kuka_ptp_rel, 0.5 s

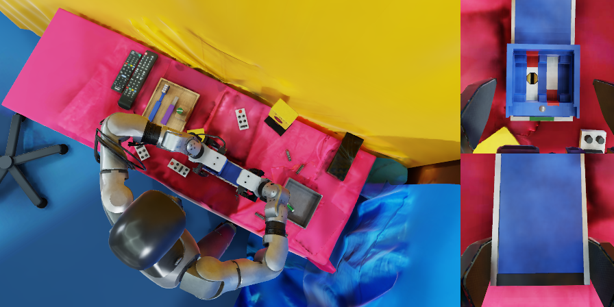R joints -56 -45 56 21 16 0 62, 263 -73 20, -10 60 -79, 99 17 0, 66. L joints -89 61 -87 -20 -68 45 -15, 241 42 68, 7 -46 -88, -99 -16 1, 81. Camera 184 -74 1131, 11 8 -99, 62 -78 0

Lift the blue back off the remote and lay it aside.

R: GRIP(25.6)
L: PTP_REL {A1 1.58, A2 -1.26, A3 -0.72, A4 1.36, A5 1.32, A6 -1.28, A7 0.55}
L: GRIP(81.4)
